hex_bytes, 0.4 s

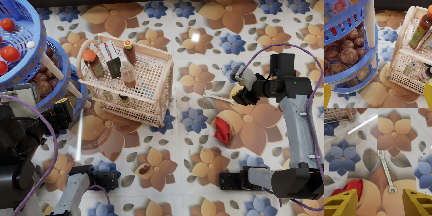R 274 760 338, -44 83 35, 53 -8 85, 44. L -309 562 207, -9 56 83, 99 -2 13, 93. Camera 987, 0 94 33, 100 0 0

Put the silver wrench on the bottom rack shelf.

411AABA009257CB71F89B800800800800800800000
